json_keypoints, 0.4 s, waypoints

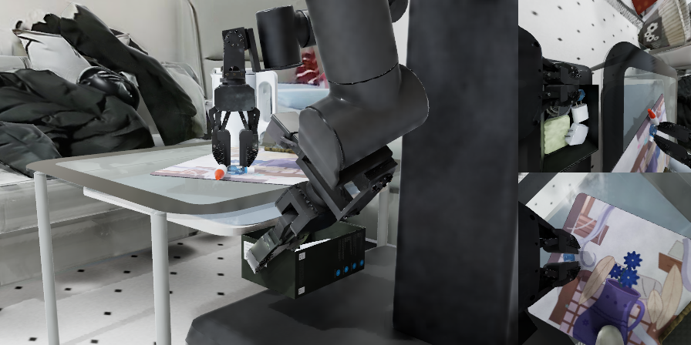R 280 30 18, 3 -2 -100, -63 -77 0, 18. L 22 199 -78, 67 0 -74, 0 -100 0, 2. Camera -510 720 198, 71 -68 -18, -69 -72 0
{"right": {"points": [276.4, 32.6, 137.9, 291.6, 44.3, 17.9, 267.8, 15.3, 18.0]}, "left": {"points": [-58.6, 198.9, 11.2, 22.0, 188.1, -77.7, 21.9, 209.9, -77.8]}}

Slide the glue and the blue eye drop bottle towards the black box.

{"right": {"points": [246.0, 73.9, 137.7, 255.0, 91.0, 17.8, 244.5, 54.6, 17.8]}, "left": {"points": [-58.6, 198.5, 10.9, 22.1, 188.7, -77.9, 22.1, 208.7, -77.9]}}
